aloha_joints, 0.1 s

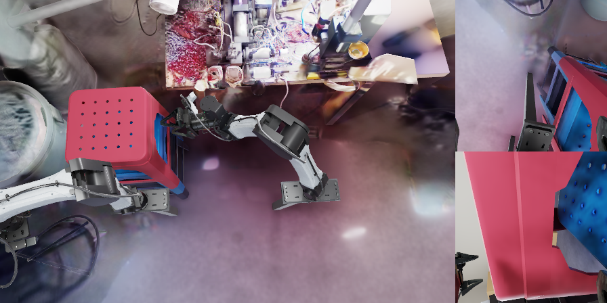R joints 52 124 64 44 -39 80, 243 183 110, -5 98 -22, 0 -22 -98, 98. L joints 105 82 87 -88 0 0, -66 556 235, -3 12 -99, 97 26 0, 98. Camera -117 11 1087, 26 -2 -97, -6 -100 1
[1.831, 1.434, 1.524, -1.531, -0.001, 0.001, 1.00, 0.916, 2.173, 1.122, 0.771, -0.681, 1.404, 1.00]

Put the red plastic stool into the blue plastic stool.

[1.831, 1.434, 1.524, -1.531, -0.001, 0.001, 1.00, 0.870, 2.092, 1.010, 0.800, -0.735, 1.381, 1.00]
